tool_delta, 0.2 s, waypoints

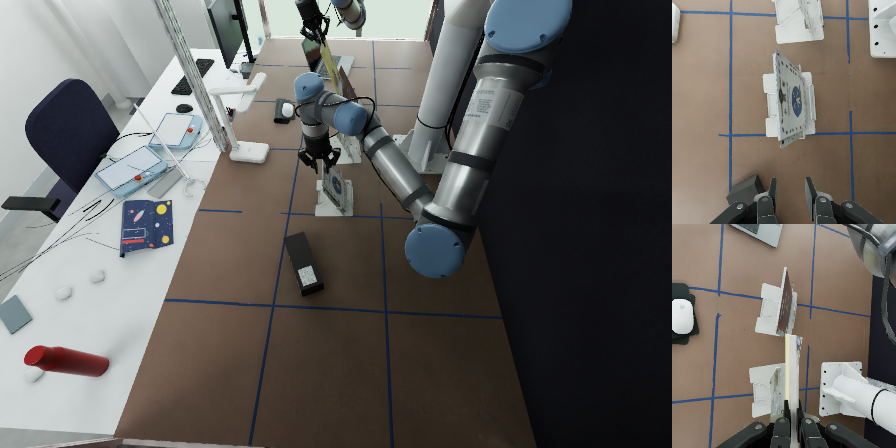R -58 579 1270, 36 93 0, 93 -36 -1, 9. L -49 709 685, 7 100 5, 100 -7 -6, 34. Camera 1008, 0 84 55, 100 0 0

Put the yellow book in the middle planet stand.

R390513537500502495491 L411506489507495500499
